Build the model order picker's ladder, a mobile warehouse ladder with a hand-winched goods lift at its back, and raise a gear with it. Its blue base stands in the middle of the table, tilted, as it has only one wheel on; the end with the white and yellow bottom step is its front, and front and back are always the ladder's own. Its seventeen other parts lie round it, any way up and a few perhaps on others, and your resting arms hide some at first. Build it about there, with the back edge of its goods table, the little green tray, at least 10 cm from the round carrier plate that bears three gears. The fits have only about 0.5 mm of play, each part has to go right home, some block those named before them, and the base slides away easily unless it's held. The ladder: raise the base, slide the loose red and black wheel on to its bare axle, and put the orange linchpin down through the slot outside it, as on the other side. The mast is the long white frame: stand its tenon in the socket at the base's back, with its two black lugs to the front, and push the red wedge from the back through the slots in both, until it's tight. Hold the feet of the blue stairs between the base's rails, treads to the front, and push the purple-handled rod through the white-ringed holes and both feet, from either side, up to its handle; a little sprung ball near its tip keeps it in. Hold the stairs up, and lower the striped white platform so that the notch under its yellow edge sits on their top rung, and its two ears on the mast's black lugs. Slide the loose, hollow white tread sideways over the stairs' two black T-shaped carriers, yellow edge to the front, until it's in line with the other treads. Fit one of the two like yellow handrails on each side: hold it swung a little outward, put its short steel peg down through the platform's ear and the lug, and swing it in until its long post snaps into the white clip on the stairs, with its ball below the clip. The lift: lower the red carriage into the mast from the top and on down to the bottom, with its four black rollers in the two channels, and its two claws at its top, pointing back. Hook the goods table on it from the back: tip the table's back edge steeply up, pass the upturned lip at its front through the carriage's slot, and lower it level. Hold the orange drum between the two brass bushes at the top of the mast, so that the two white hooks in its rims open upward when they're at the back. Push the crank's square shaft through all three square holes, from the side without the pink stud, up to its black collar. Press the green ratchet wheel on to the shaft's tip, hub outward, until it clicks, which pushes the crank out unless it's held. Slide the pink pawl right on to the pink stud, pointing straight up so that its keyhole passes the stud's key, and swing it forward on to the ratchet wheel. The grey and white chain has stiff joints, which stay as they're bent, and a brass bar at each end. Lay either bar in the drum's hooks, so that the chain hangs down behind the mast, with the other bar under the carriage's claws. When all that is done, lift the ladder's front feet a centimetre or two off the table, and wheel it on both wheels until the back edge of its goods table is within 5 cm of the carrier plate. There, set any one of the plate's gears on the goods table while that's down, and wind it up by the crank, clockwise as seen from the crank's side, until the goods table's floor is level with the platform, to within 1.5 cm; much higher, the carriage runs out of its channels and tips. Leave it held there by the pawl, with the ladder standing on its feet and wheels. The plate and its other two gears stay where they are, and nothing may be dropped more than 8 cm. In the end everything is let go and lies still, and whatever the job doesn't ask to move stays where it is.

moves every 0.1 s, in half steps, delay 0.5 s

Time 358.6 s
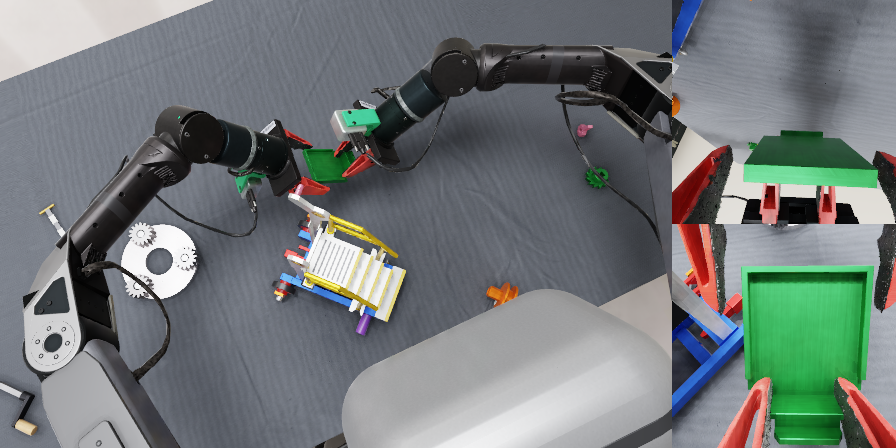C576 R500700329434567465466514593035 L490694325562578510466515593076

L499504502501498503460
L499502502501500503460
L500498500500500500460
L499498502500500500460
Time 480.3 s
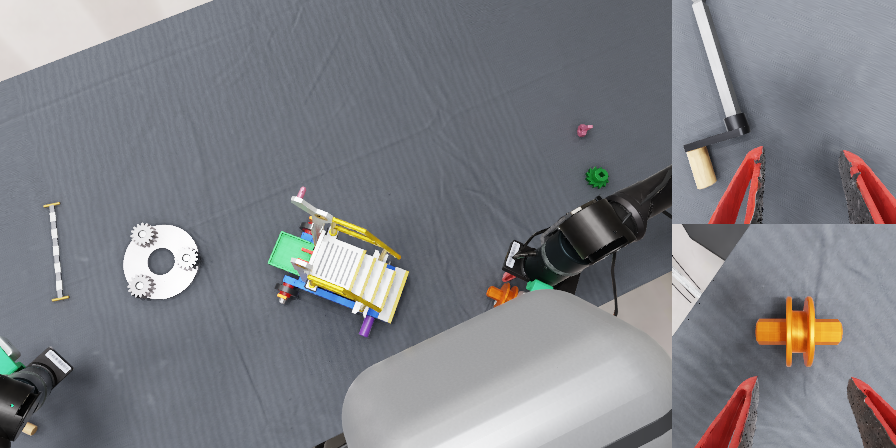C576 R574711280493599484410501543049 L375719241463592512562515577037

L489504482507490503500
L488504483507490503500
L489504486507492503500
L489504486507492503500
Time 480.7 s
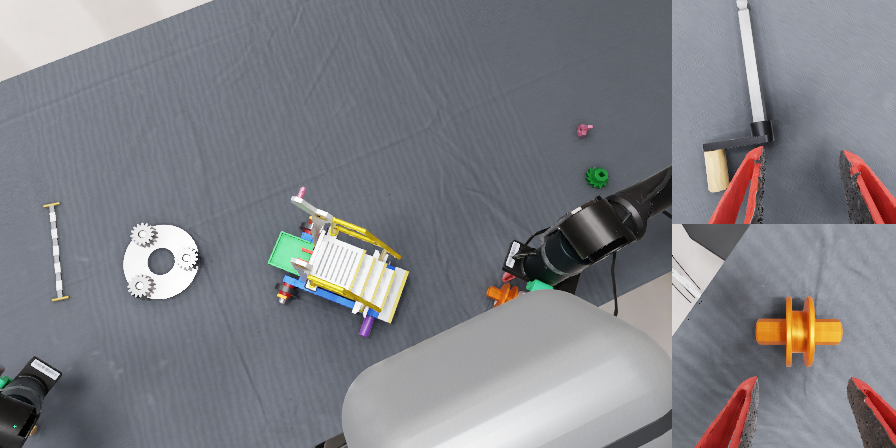C576 R574711280493599484410501543049 L371718238456589516552510585037

L491504485505492502500
L495504487505494502500
L496504489504496500500
L495506491503498499500
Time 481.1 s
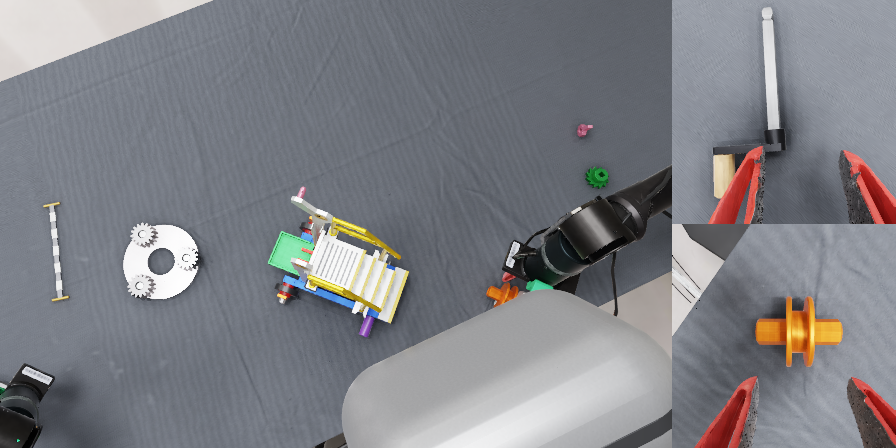C576 R574711280493599484410501543049 L368718236453586519546506589037

L493508492502496501500
L493508492
L494508493502498501500
L495508496
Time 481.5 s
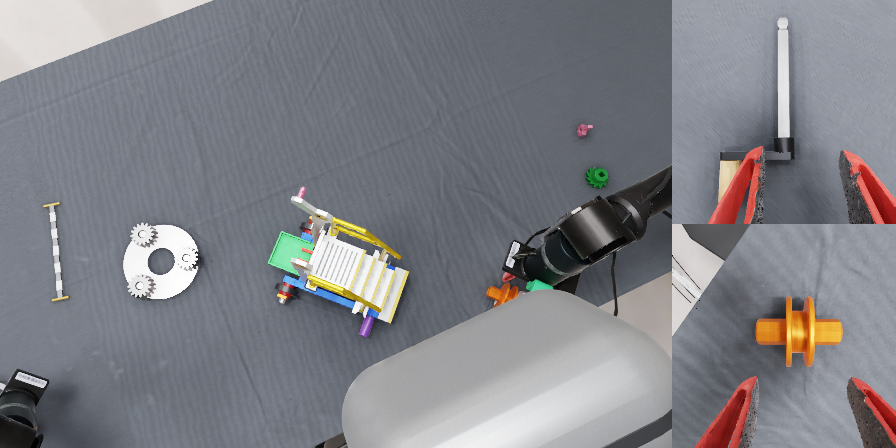C576 R574711280493599484410501543049 L367718235450584521542502591037

L494508493
L493508492500496500500
L494508493
L495508496502498501500
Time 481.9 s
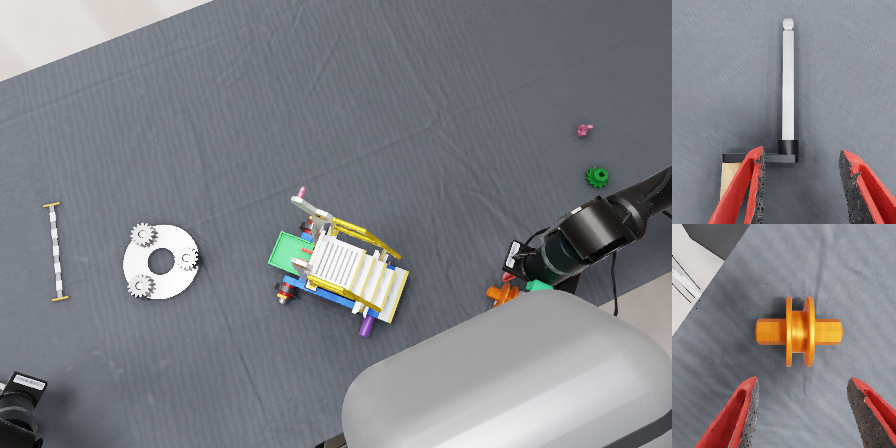C576 R574711280493599484410501543049 L366718235450584522540500591037

L495508496
L496508494
L496508494500498500500
L495508496
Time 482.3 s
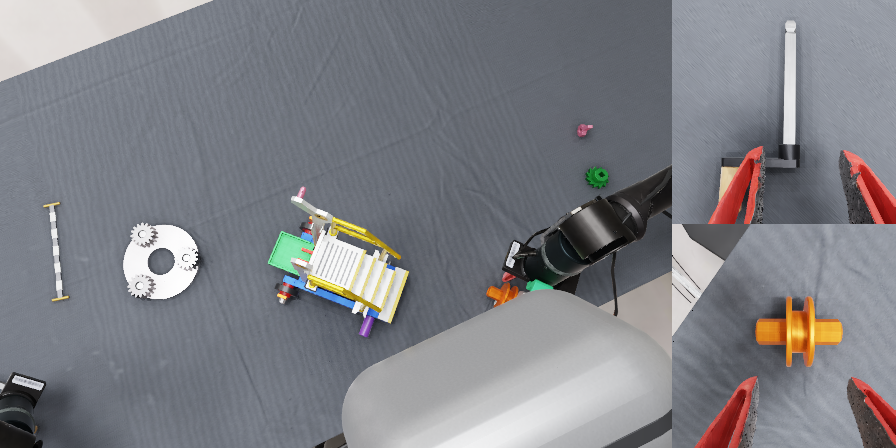C576 R574711280493599484410501543049 L365719234449583522539499592037

L494508495502498501500
L495506496
L498506495
L500504496
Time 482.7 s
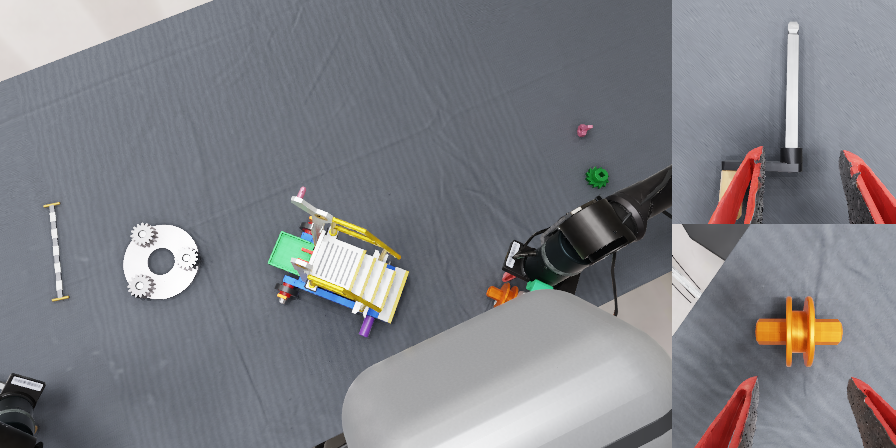C576 R574711280493599484410501543049 L364720234449583523538498592037

L500504496
L500504496
L500504496
hold
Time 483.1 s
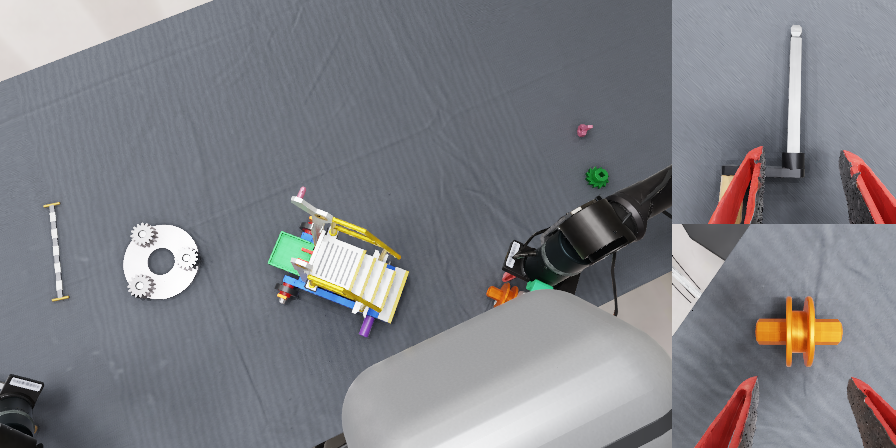C576 R574711280493599484410501543049 L364720234448582524538497593037

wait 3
R501508498 L495508502
R499516497 L489514504497500501500
R498520495 L488518503
R497520497 L494518508
R498518495 L495516506
R497514497 L495514506
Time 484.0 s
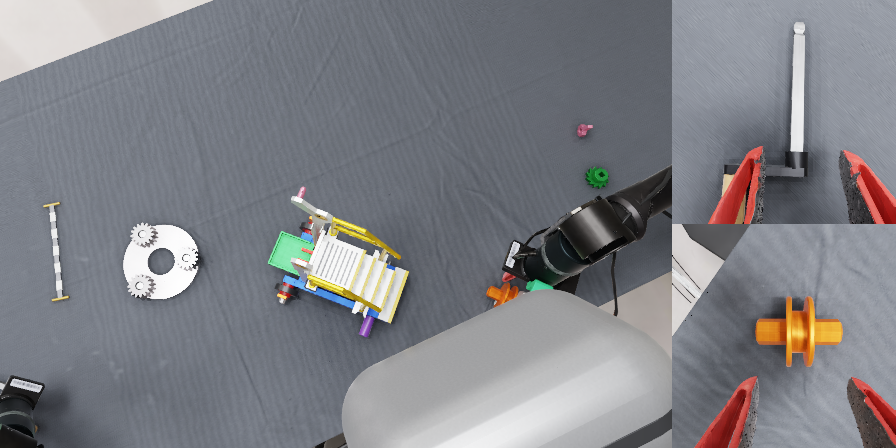C576 R574711280493599484410500543049 L363721233448582523537497593037

R497512497 L496512505497502501500
R498510499 L497508503
R499510497 L498508505
R496510498 L496508505
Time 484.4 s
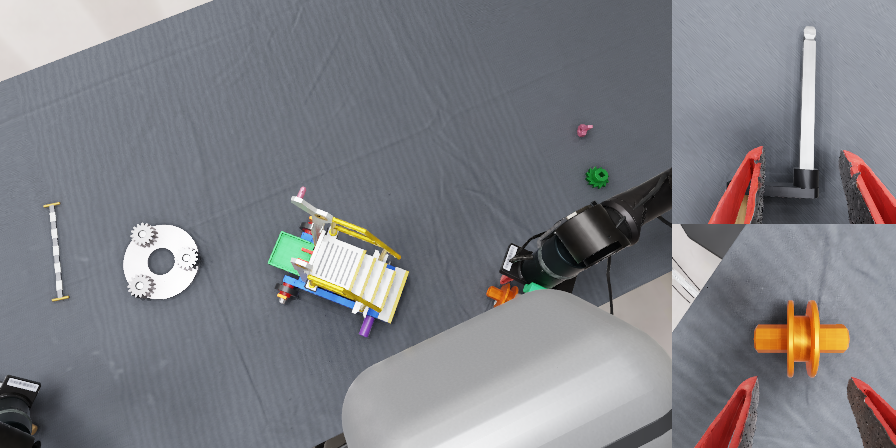C576 R574715279493599484410501543049 L360724233447582522536498593037

R496510498 L498510505
R498508499 L498508504
R499508497 L498508504
R498508499 L498506504
